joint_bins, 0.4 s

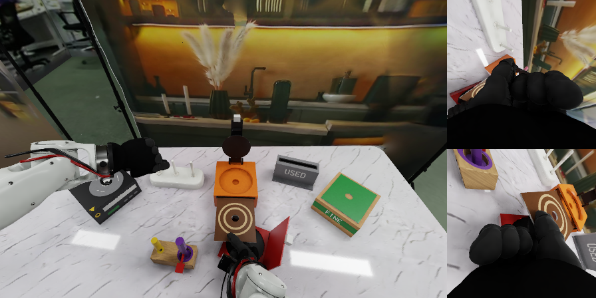R joints -103 -67 44 -115 67 6 -66, 339 -45 65, 98 20 0, 0 0 100, 2, tips 10 -141 185, 11 -163 187, 10 -130 121, 20 -128 110, 29 -125 98. L joints 56 -24 -45 -106 91 -29 21, 481 172 230, 41 5 -91, 49 -86 17, 0, tips -23 156 175, -29 170 178, -16 137 116, -2 136 108, 9 134 100. Camera 74 -30 702, 71 1 -71, -1 -100 -2

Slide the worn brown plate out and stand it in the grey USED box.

127 129 128 126 128 127 128 0 128 128 128 128 128 128 128 128 128 128 128 128 128 128 128 128 128 128 128 128 128 128 0 128 128 128 128 128 128 128 128 128 128 128 128 128 128 128
